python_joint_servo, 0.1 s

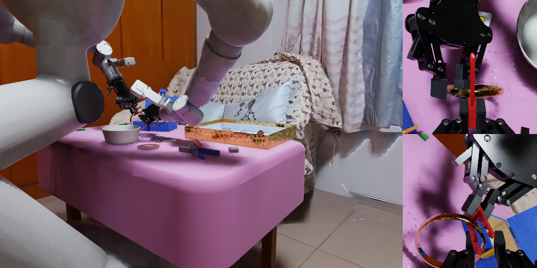R joints 19 41 -76 -76 -21 -34 -22, 341 -10 80, 43 90 -9, 64 -24 73, 18. L joints -51 42 83 -93 -12 7 -52, 331 25 93, -12 -61 -78, -91 38 -15, 7. Camera -518 -566 180, 92 35 -17, 36 -93 -1
right.servo_j([0.334, 0.710, -1.324, -1.331, -0.369, -0.588, -0.382])
right.gripper.move(0.018)
left.servo_j([-0.891, 0.737, 1.447, -1.620, -0.212, 0.129, -0.911])
left.gripper.move(0.007)

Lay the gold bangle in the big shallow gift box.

right.servo_j([0.339, 0.695, -1.325, -1.322, -0.366, -0.581, -0.373])
right.gripper.move(0.016)
left.gripper.move(0.000)
